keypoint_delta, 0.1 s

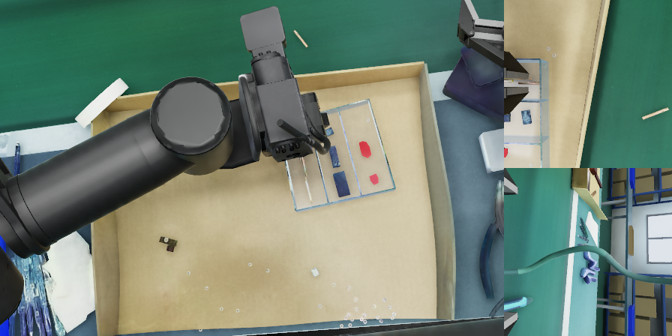R 171 732 329, -25 27 93, 97 0 26, 107. L -87 823 161, 0 100 0, 97 0 23, 9. Camera 854, -18 97 15, 98 18 0

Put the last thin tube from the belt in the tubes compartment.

L500493500494500499503500501
